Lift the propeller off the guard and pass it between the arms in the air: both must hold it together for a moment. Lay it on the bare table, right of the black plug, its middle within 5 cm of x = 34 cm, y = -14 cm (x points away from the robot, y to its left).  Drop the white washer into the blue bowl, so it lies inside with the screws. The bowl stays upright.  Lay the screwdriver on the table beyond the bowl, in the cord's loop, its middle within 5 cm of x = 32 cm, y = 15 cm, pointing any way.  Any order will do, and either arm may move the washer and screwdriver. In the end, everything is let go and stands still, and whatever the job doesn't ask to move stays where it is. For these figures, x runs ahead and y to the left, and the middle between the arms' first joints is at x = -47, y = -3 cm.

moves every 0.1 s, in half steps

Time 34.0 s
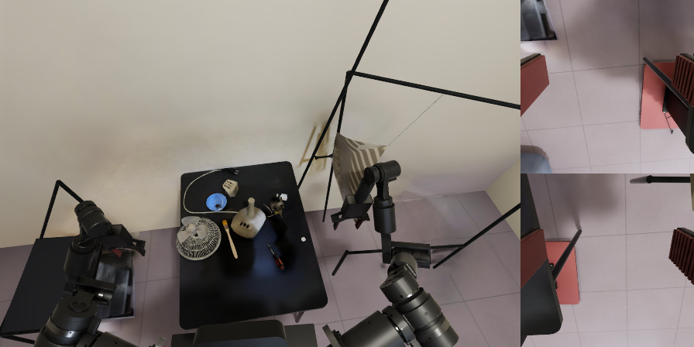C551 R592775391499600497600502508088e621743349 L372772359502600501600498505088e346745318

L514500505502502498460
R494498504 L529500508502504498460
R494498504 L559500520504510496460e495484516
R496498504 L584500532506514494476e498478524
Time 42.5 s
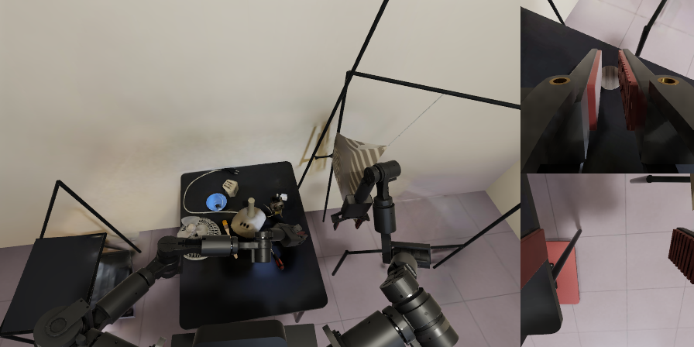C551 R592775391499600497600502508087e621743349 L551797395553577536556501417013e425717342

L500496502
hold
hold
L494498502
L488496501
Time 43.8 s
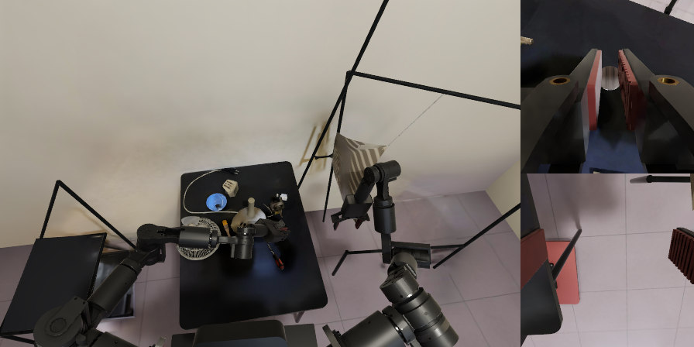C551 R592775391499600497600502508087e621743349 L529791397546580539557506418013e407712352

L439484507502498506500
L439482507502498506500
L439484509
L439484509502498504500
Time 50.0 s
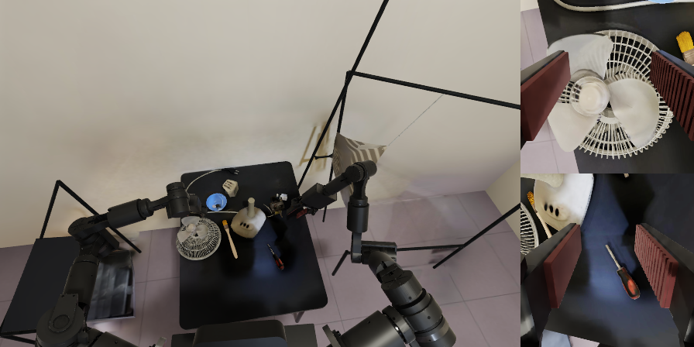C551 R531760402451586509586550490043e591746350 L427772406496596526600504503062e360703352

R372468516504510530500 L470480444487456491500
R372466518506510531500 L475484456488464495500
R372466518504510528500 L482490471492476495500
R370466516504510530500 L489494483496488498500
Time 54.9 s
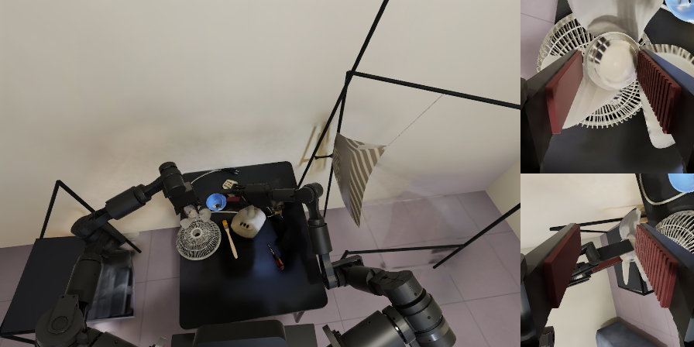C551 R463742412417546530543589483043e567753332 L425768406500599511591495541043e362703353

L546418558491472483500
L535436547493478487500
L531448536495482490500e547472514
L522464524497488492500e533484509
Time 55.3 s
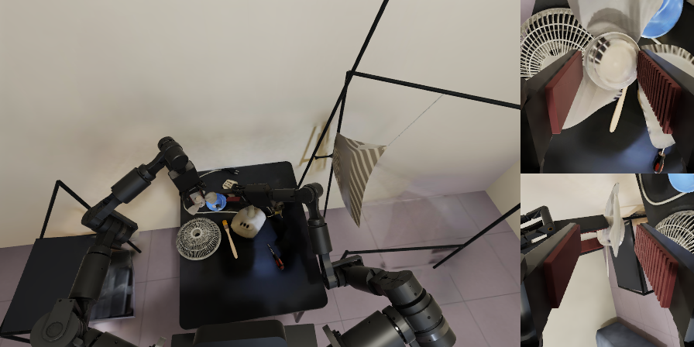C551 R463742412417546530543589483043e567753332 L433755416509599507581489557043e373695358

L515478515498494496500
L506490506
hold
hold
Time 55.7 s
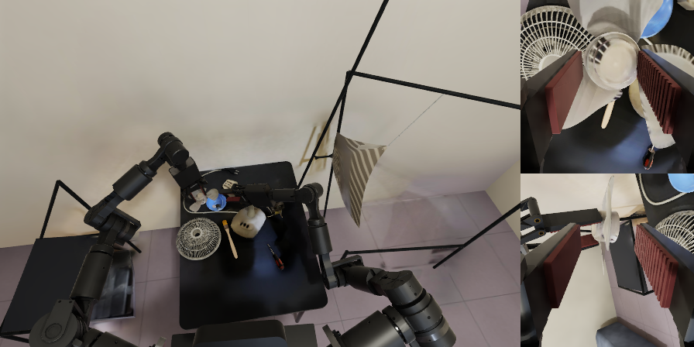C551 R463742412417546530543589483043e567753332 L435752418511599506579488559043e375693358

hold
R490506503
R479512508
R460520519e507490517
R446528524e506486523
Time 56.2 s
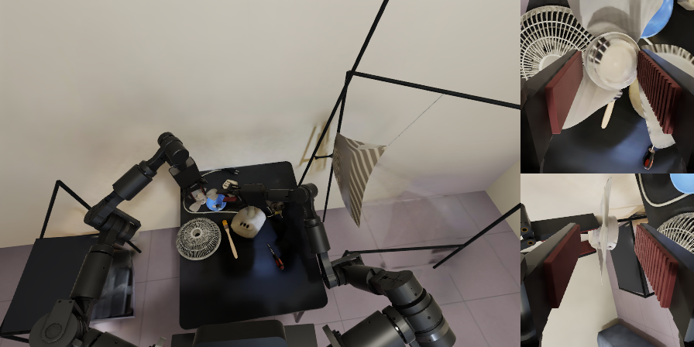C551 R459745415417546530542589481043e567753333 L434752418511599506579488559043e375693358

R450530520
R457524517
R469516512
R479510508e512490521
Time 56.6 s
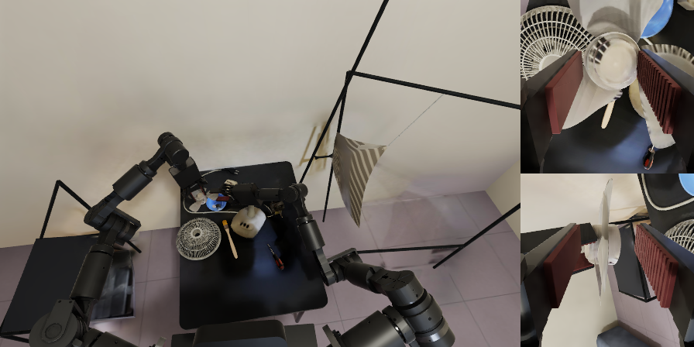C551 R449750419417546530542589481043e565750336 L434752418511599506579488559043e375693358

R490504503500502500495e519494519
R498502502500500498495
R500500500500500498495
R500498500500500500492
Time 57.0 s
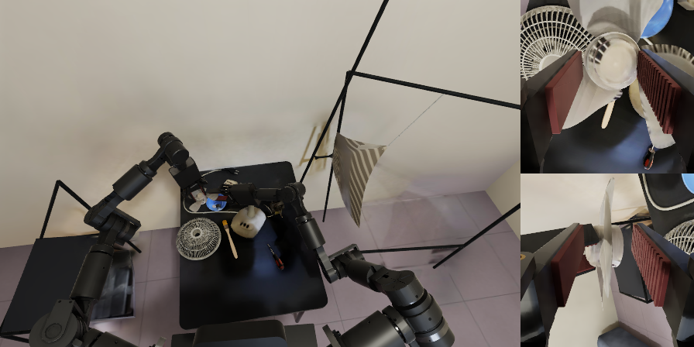C551 R448750419417546531542589481038e567750338 L434752418510599506579488559043e375693358

R500498500500500500495
R500498500500500500492
R500500500500500500492
R500500500500500500495
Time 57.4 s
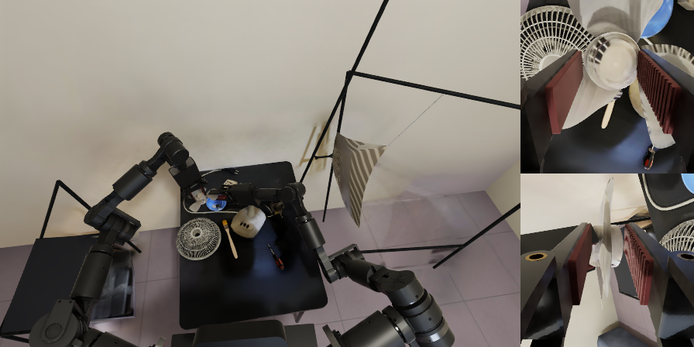C551 R448751419417546531542588481024e567750338 L434752418510599506579488559043e375693358

R500500500500500500492
R500500500500500500492
R500500500500500500492
R500500500500500500493
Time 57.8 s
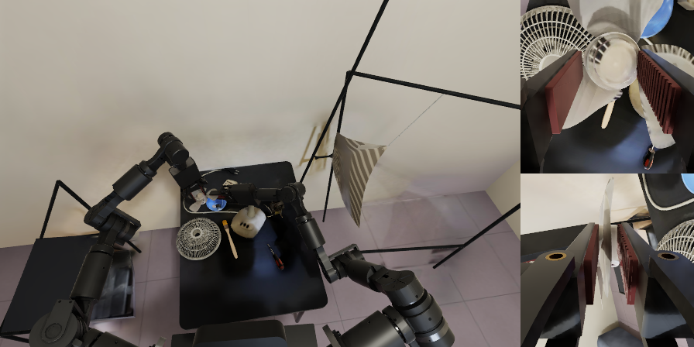C551 R448751419417546531542589481013e567750338 L434752418510599506579488559043e375693358

R500500500500500500494
R500500500500500500495
R500500500500500500495
R500500500500500500495
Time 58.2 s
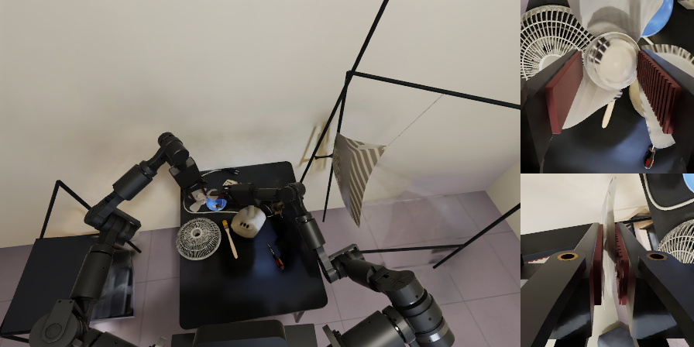C551 R448750419417546531542589481007e567750338 L435752417511599506580488559043e376693358

R500500500500500500495
R500500500500500500506
hold
hold
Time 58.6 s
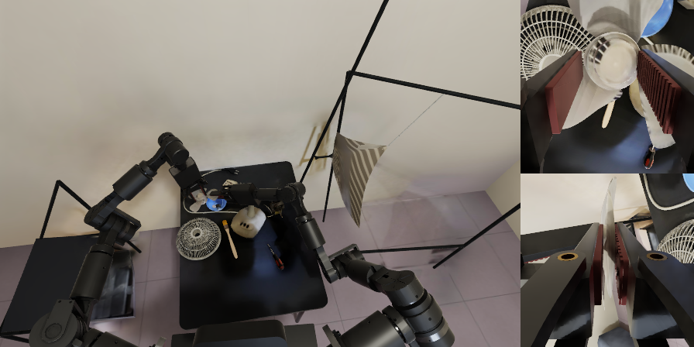C551 R448750419417546531542589481007e567750338 L435752417511599506580488559043e376693358

hold
hold
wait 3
L500500500500500500520
L500500500500500500520
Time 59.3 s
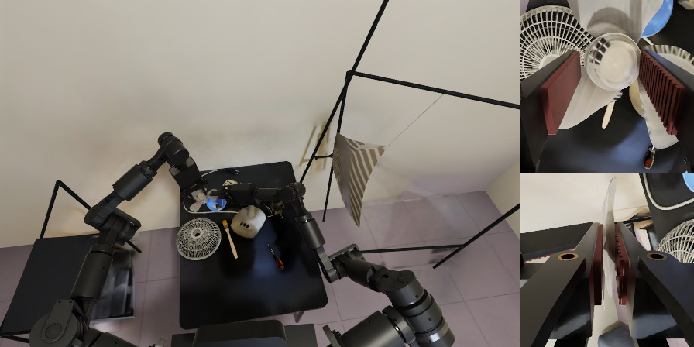C551 R448750419417546531542589481007e567750338 L435752417510599506580488559046e376693358

L500500500500500500516
hold
hold
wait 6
L498488498
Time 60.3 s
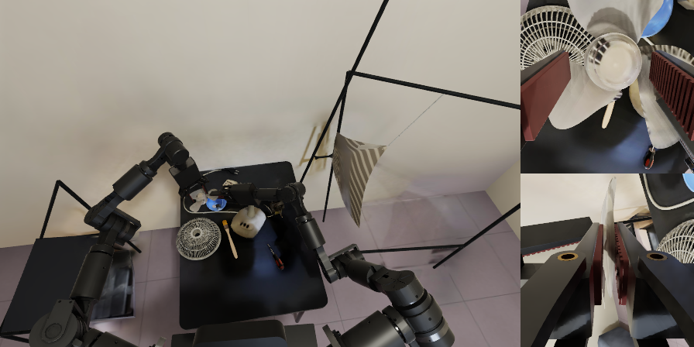C551 R448750419417546531542589481007e567750338 L435752417510599506580488559061e376693358

L496474496
L495450490
Re517498511 L495430484
R509504509e523500514 L514440473504502500500
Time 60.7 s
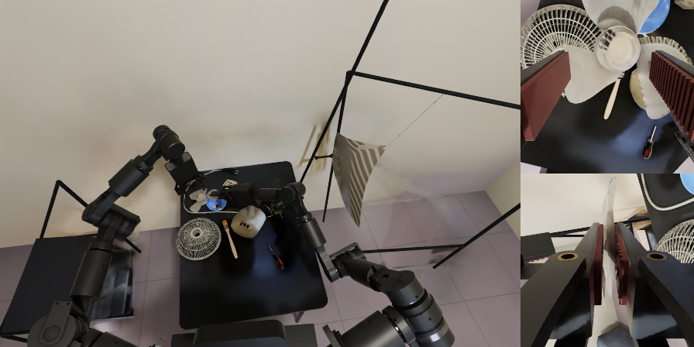C551 R449751419417547531543588481007e568749338 L433743415510599506579489560061e376688359

R521508518502504498500 L533458464506504500500
R541516535498510500500 L558494454510510503500
R558524553498514500500 L578522448512512505500
R575532570498518498500 L591544443512512505495
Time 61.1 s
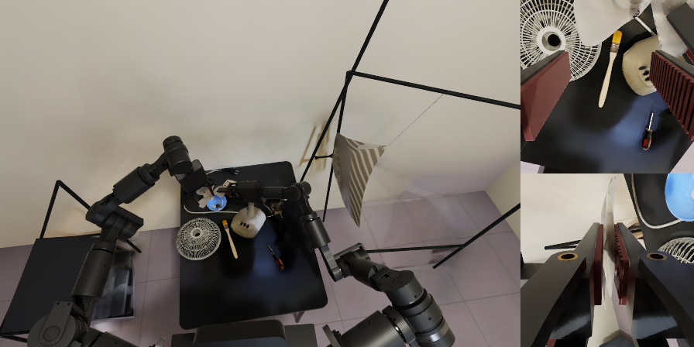C551 R457754427419547536542588479007e573751339 L447740405509599513582486555061e380690359

R584534577498518498500 L595556443512512505495
R590536579498520498500 L595562443512512505490e558548496
R590536579498520498500 L597562443512512505490e567548493
R588536579498520498500 L597562441510512505492
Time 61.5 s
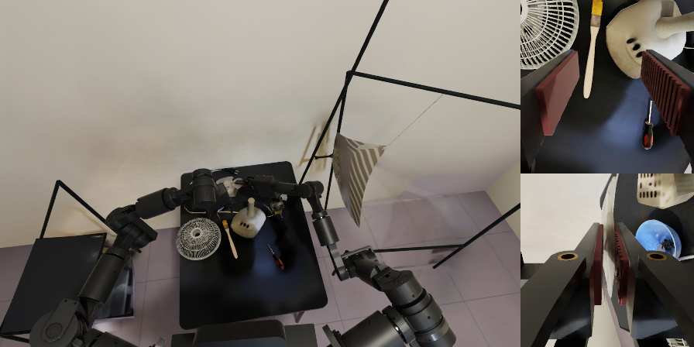C551 R473760442425549545541587473007e579752340 L464751396506598520586484549049e390698358

R590536581498520498500 L597560441510512505500
R590536579498518498500 L595560441510510505500
R590534579498520498500 L595560441508508505500
R588536579498520498500 L597560443506508504500
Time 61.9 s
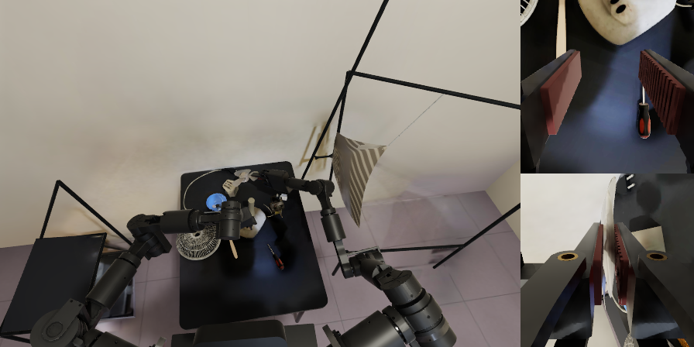C551 R492767458433550555538586467007e584752341 L484763383505596527589483542046e405703355

R588538579498520498500 L597560441506508502500
R581548572498518500500 L595560441506506502500e583522462
R573556566498516500500 L595560439506506504500
R553564546498512500500e498500502 L593556443504506502500
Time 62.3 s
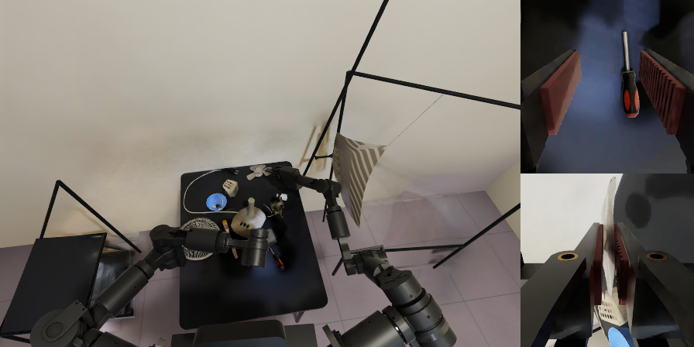C551 R510779475443552563535585461007e587751343 L506778371504595531591484538046e424708347

R532564528498508500500e494502498 L586554446504506502500
R515550513 L570544455504504502500
R504538504 L557534464e552478470
R500526502 L538522475502502502500e535470485
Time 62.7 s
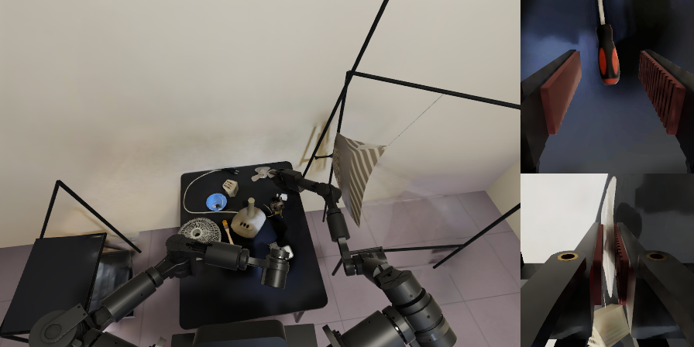C551 R514788478444552565533585460007e586752343 L520786362504594533592484535046e437707339

R500518500 L521510490
R500510500 L510506495
L504502498
hold
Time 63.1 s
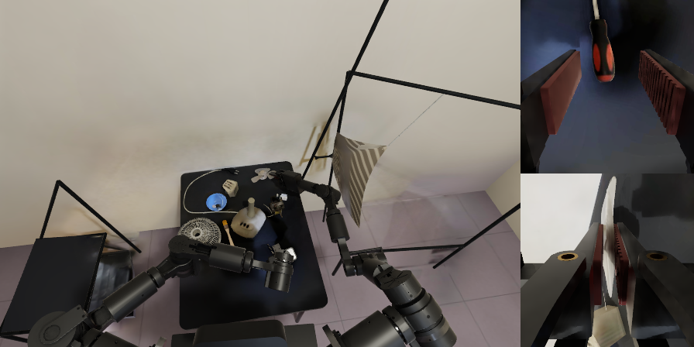C551 R514790478444552565533585460007e586752343 L522787362503594534592484535046e439705338

hold
hold
hold
hold
hold
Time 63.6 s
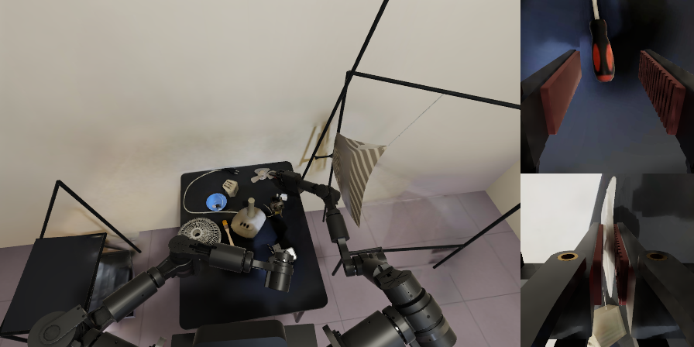C551 R514790478444552565533585460007e586752342 L522787362503594534592484535046e439705338

R500500500500500500540
R500500500500500500540
R500500500500500500540
R500500500500500500538
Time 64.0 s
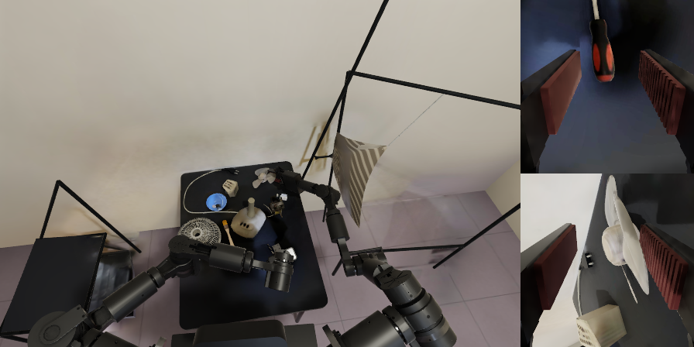C551 R514790478444552565533585460055e586752342 L522787362503594534592484535046e439705338

R500500500500500500525
R500500500500500500513
hold
hold
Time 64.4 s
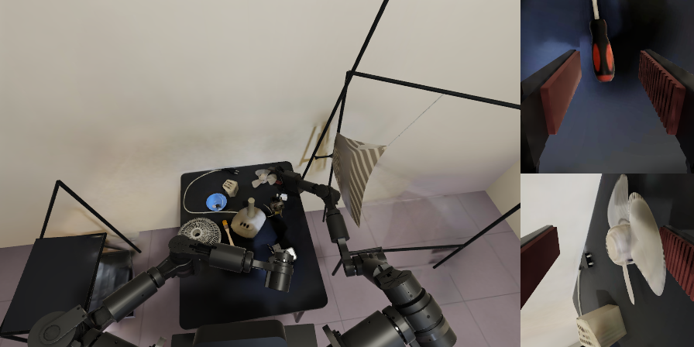C551 R514790478444552565533585460073e586752342 L522787362503594534592484535046e439705338

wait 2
R507498492
R515496483
R531490464
R544482451
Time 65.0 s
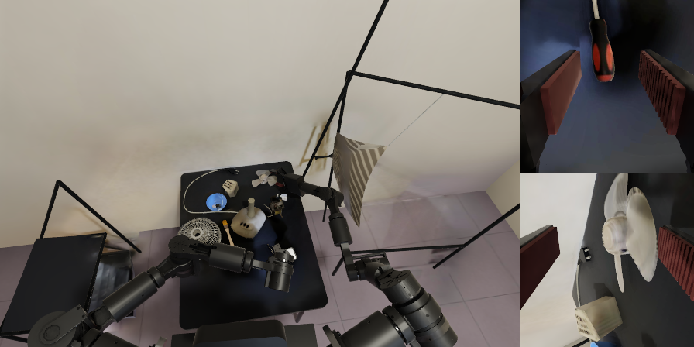C551 R516790474444552564532585459073e589755339 L522787362503594534592484535046e439705338

R546458451
R542438455
R532424468
R524418478
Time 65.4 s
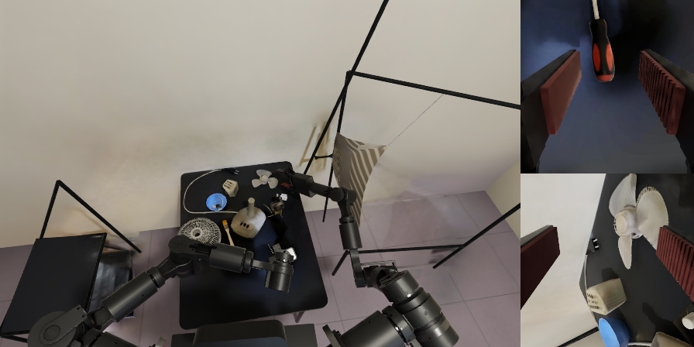C551 R524776464443552564532585459073e596758334 L522787362503594534592484535046e439705338

R517426485
R513438489
R508460495
R504474496
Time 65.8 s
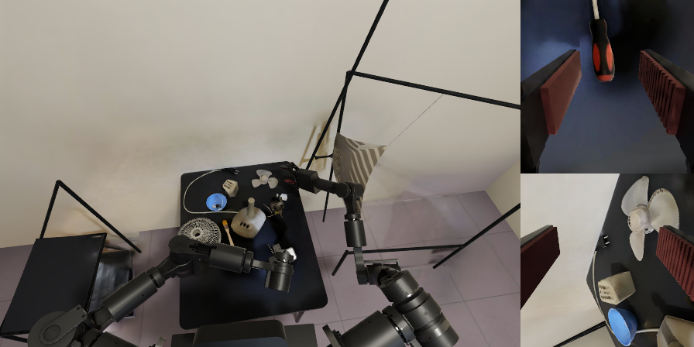C551 R527766462444553564533585459073e598757336 L522787362503594534592484535046e439705338

R502488498
R500496500
hold
hold
L500514502
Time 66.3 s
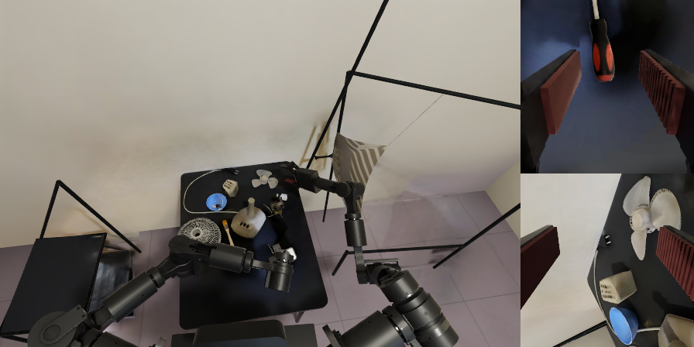C551 R527765461444553564533585459073e599757337 L522787362503594534592484535046e439705338

L500528504
L497550508
L499566510e498510498
L497562510e500504498
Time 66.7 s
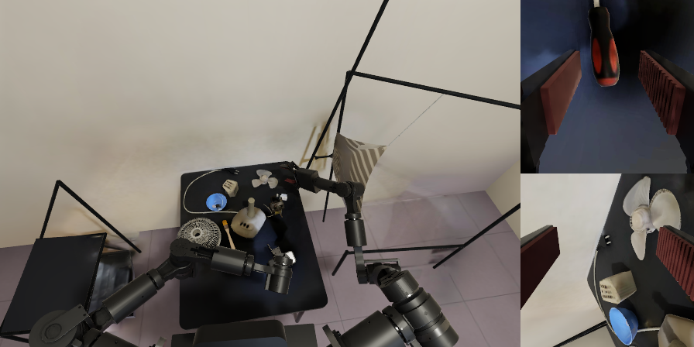C551 R527765461444553564533585459073e599757337 L522798363503594533593485534046e439708337

L497548510
L497534508
L498524504
L500512502e502492502
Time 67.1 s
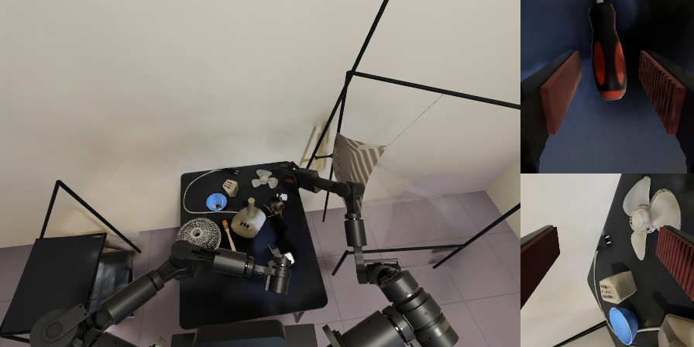C551 R527765461444553564533585459073e599757337 L522804364503594533592485535046e439710336

Le502488504
hold
hold
hold
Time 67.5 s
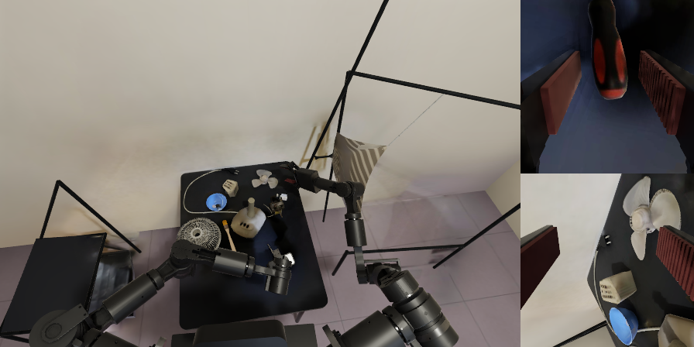C551 R527765461444553564533585459073e599757337 L522805364503594533593485535046e440709336

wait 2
L500500500502500500495
L498500500502500500495
L500500500500500500490
L500500500500500500490
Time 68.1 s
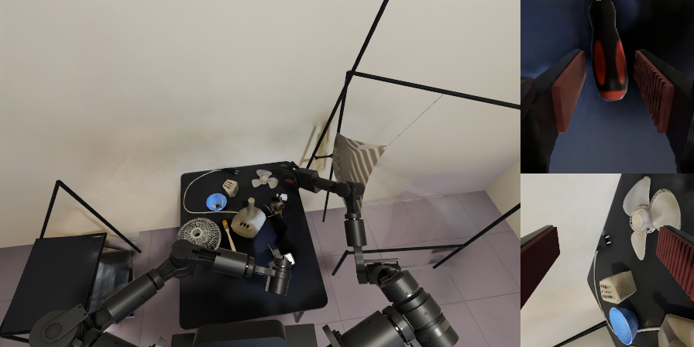C551 R527765461444553564533585459073e599757337 L522805364503594534592484535036e440709336

L500500500500500500490
L500500500500500500490
L500500500500500500490
L500500500500500500490
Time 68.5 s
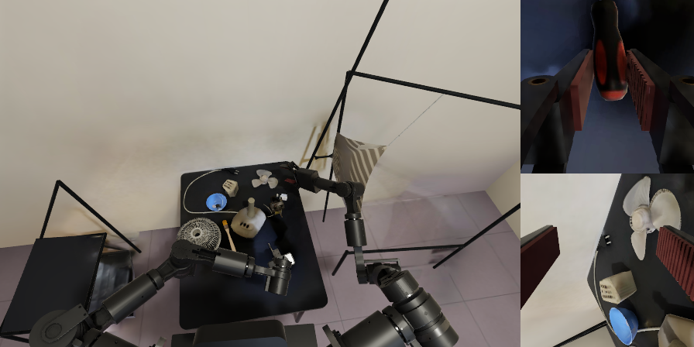C551 R527765461444553564533585459073e599757337 L522805364503594534592484535025e440709336

L500500500500500500490
L500500500500500500495
L500500500500500500495
L500500500500500500495
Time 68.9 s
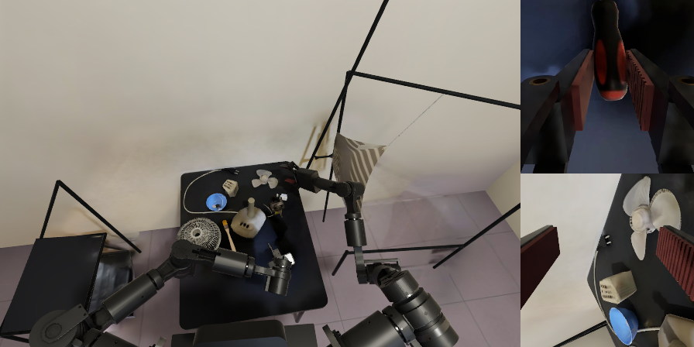C551 R527765461444553564533585459073e599757337 L522805364503594534592484535025e439708336

L500500500500500500505
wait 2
L500486500
L500472500
L479454512502504500500
L460440525502506500500
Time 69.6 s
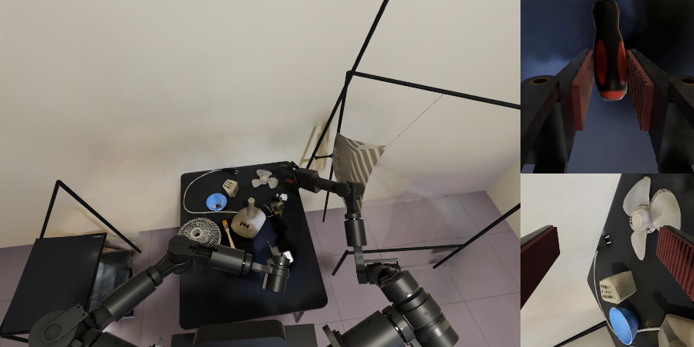C551 R527765461444553564533585459073e599757337 L519798365503594534593485533025e435705340

L430438547502510502500e423456564
L409442559504516502500e399458569
L394448570506518502500
L390456570504518502500
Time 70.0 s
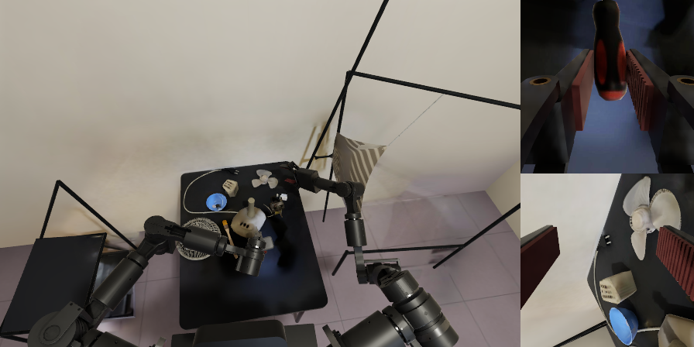C551 R527765461444553564533585459073e599757337 L501786377506593536597486520025e416698352

L390460570504516502500
L391460568504514502500
L390460570504516504500e380496517
L392462572506516504500e383500507
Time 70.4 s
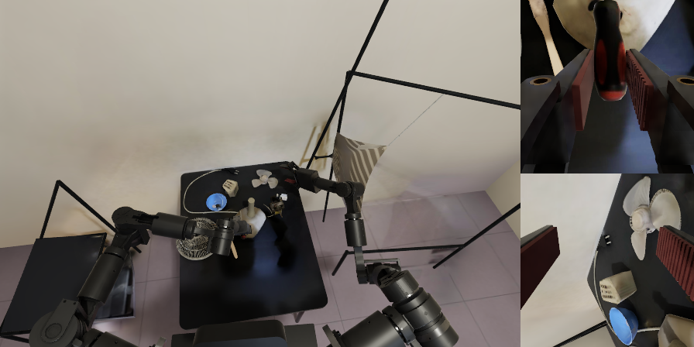C551 R527765461444553564533585459073e599757337 L479778391508592538599488506024e391696358

L398472576504514502500
L399480585504516502500
L405492595506514502500
L410504599506514502500
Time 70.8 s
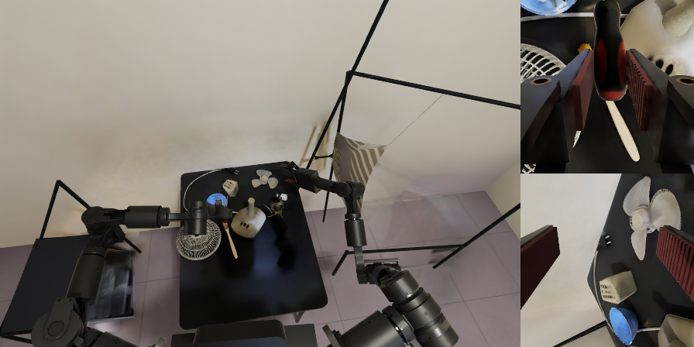C551 R527765461444553564533585459073e599757337 L460775408512591540599491490024e371695357

L420516604506514502500e439516483
L424524609504514504500e455522485
L430530609504514504500
L434530607504512502500
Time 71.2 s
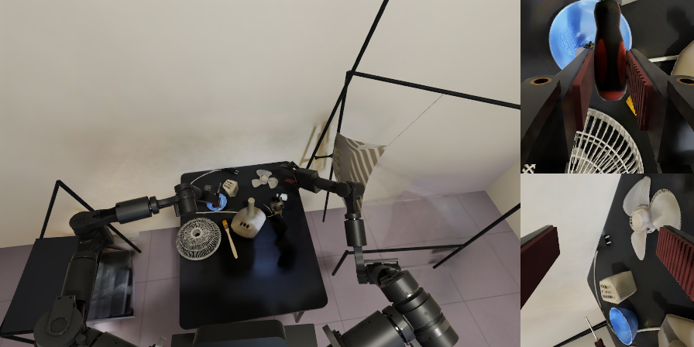C551 R527765461444553564533585459073e599757337 L447779428514590541597495478024e362697354

L434532607506514502500
L436532609506514502500
L440542602504512502500
L440548598504510502500
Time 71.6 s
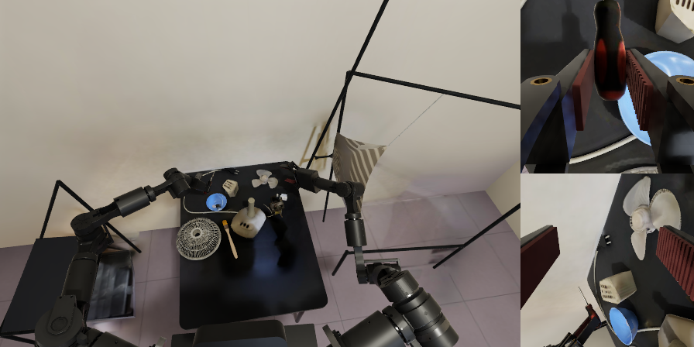C551 R527765461444553564533585459073e599757337 L431787454517589543593499464024e363700354

L459558571502506502500e540540503
L474564548502504500500e544544499
L488558523
L499546508
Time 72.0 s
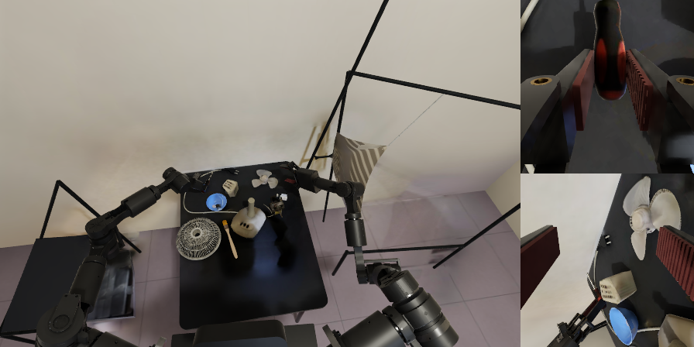C551 R527765461444553564533585459073e599757337 L427798462518588544592501461024e369707354

L502532502
L502524500
L502512500
L500504500
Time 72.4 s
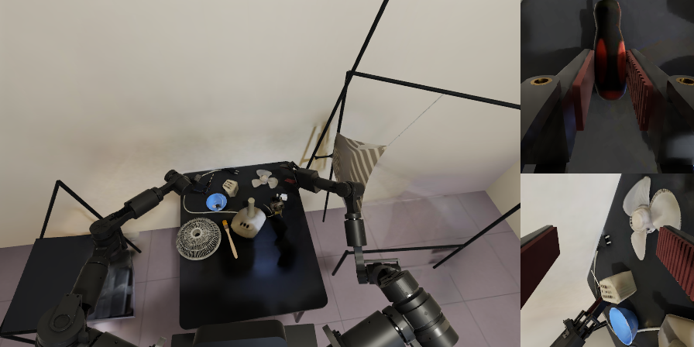C551 R527765461444553564533585459073e599757337 L427803463518588544592500461024e372709354

hold
hold
L500500500500500500521
L502500500500500500521
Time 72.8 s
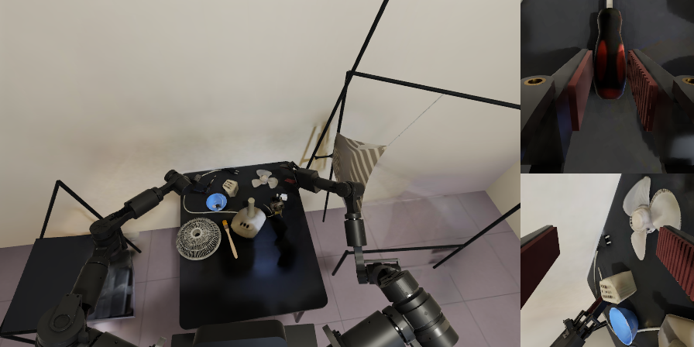C551 R527765461444553564533585459073e599757337 L427803463518588544592500461034e372709354

L500500500500500500517
hold
hold
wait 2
L498486496
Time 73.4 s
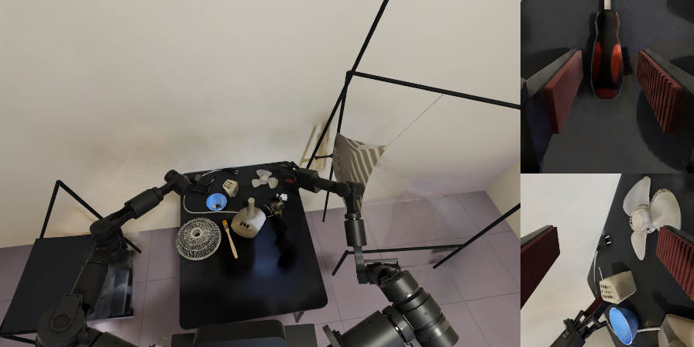C551 R527765461444553564533585459073e599757337 L427803462518588543592500461043e371708354

L497472492
L493440485
L488412477
L486394475
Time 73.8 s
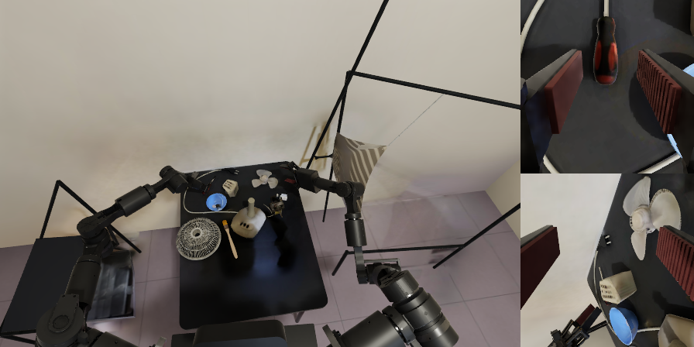C551 R527765461444553564533585459073e599757337 L426790458518589543592500461043e364703353

L484388473
L486404477
L489422483e476480494
L493448489e488492497
